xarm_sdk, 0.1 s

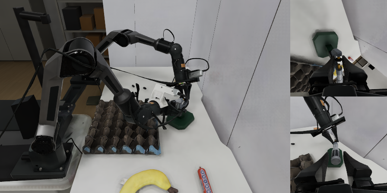R 418 -98 149, 66 69 -31, 74 -67 9, 42. L 495 -11 117, 17 -54 -83, 73 -50 47, 21. Camera 285 -711 598, 3 83 -56, 100 -3 0
right.set_servo_cartesian([418.3, -97.7, 149.1, 163.5, -71.2, 63.5])
right.set_gripper_position(354)
left.set_servo_cartesian([494.7, -11.3, 117.0, 150.1, 17.8, 45.8])
left.set_gripper_position(177)

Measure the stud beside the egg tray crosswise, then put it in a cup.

right.set_servo_cartesian([418.3, -97.6, 149.3, 163.5, -71.2, 63.5])
right.set_gripper_position(334)
left.set_servo_cartesian([494.9, -11.1, 117.0, 150.1, 17.7, 45.7])
left.set_gripper_position(86)
